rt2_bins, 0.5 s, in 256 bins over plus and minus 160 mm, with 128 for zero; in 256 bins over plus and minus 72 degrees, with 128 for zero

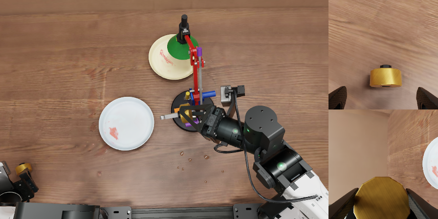R 240 -9 284, 46 85 -26, 2 -31 -95, 44. L 126 488 75, 67 30 -68, 39 -92 -1, 69. Camera 36 40 917, 32 1 -95, -2 -100 -1

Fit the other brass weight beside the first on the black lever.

0 128 128 128 128 128 128 255 129 128 127 128 128 128 66
